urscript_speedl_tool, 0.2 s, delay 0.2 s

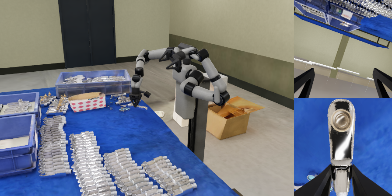R -80 703 1784, 0 100 1, -31 1 -95, 28. L 103 356 1576, -87 36 -33, 45 32 -83, 89. Camera 787, 0 34 94, 100 0 0

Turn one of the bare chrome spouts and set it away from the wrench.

speedl(in_tool([0.016, 0.011, 0.007, 0.00, 0.00, 1.18]), a=5) # right
rq_move(255) # right
speedl(in_tool([0.000, 0.000, 0.000, 0.00, 0.00, 0.00]), a=5) # left
rq_move(2) # left
